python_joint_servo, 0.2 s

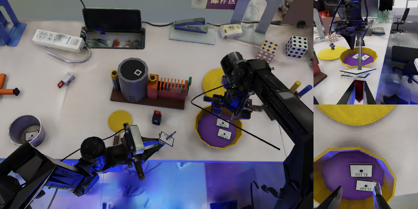R joints 14 109 89 -67 0 25, 355 -225 81, 1 1 -100, -22 -98 -1, 42. L joints -37 103 23 77 35 4, 252 -13 120, 30 -95 -5, -95 -30 -1, 14. Camera -11 8 840, 47 -2 -88, -2 -100 1
right.servo_j([0.244, 1.910, 1.546, -1.175, 0.005, 0.441])
right.gripper.move(0.042)
left.servo_j([-0.646, 1.796, 0.400, 1.344, 0.617, 0.074])
left.gripper.move(0.014)

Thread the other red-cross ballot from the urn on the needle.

right.servo_j([0.239, 1.915, 1.520, -1.146, -0.001, 0.437])
right.gripper.move(0.057)
left.gripper.move(0.000)
